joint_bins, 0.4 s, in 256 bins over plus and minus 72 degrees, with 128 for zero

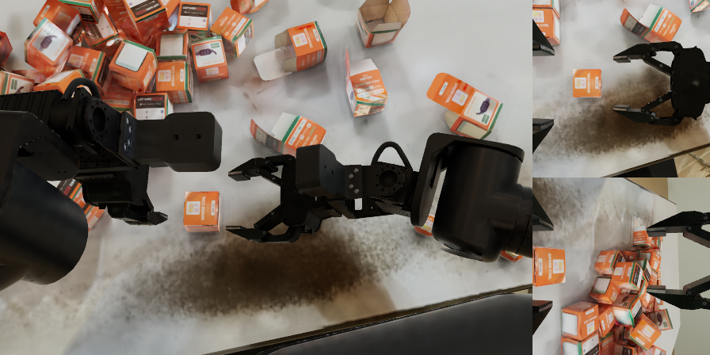R joints -24 -44 68 -108 -33 10 17, 345 47 93, 21 89 -40, 97 -23 -1, 67. L joints -49 53 -66 -131 -10 58 -82, 358 134 179, -7 -24 -97, -97 23 1, 59. Camera 164 41 828, 27 -6 -96, -20 -98 0

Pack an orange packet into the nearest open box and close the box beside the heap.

done
